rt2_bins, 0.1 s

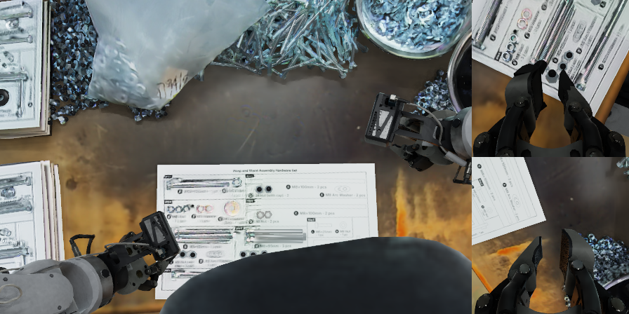R 347 -252 142, 18 38 -91, 91 -42 0, 20. L 222 139 50, 23 -61 -76, -94 -34 -1, 13. Camera 190 25 1047, 18 -2 -98, -12 -99 0

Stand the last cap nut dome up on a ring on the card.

0 128 128 128 128 128 128 215 128 125 128 121 125 125 255
